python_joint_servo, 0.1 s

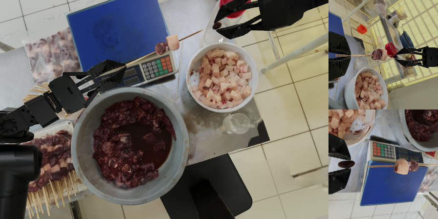R joints -49 -76 44 -123 -18 32 54, 488 -236 288, 39 44 -81, 91 -3 42, 18. L joints -47 49 -50 -94 28 -5 -53, 504 36 287, 14 -92 -36, -91 3 -42, 3. Camera 327 -6 735, 7 -2 -100, -45 -89 -2
right.servo_j([-0.853, -1.323, 0.761, -2.143, -0.314, 0.554, 0.944])
right.gripper.move(0.018)
left.servo_j([-0.823, 0.855, -0.867, -1.634, 0.488, -0.089, -0.917])
left.gripper.move(0.003)

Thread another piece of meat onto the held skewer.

right.servo_j([-0.840, -1.297, 0.732, -2.144, -0.292, 0.575, 0.959])
right.gripper.move(0.014)
left.gripper.move(0.000)
